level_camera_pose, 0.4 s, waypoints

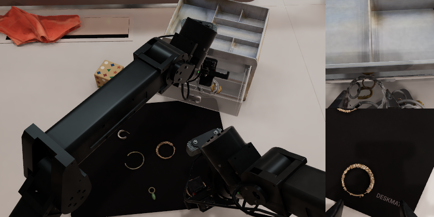R 99 657 262, -19 91 36, 88 1 47, 54. L 70 595 526, 23 72 66, 94 0 -33, 39. Camera 713, 0 83 56, 100 1 0
R525664315481591536588501547054 L518649382523572566594500467039

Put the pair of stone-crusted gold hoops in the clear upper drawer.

R522667315480591537588500548054 L517649382522571567595501468054
